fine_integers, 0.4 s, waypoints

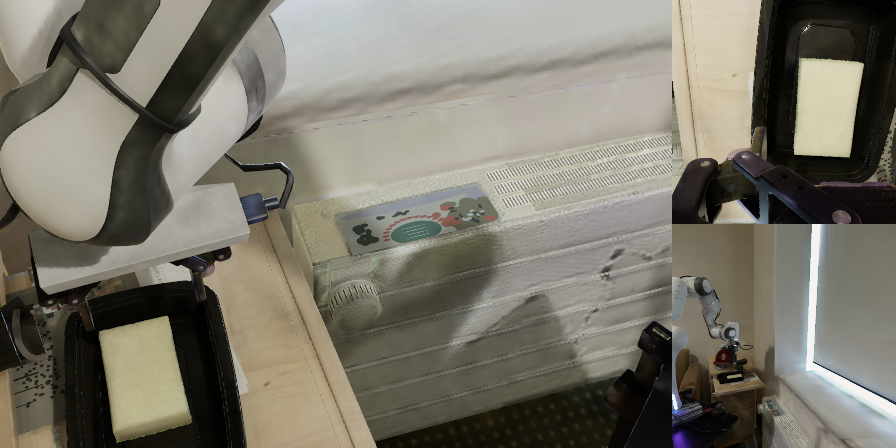R 566 115 89, -2 2 -100, 59 81 0, 89. Camera 190 390 647, 38 -58 -72, -83 -55 0
56640,11455,8936,-9719,-29633,-187,8900

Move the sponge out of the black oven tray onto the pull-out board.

58743,11631,-2084,-10440,-29608,92,8900
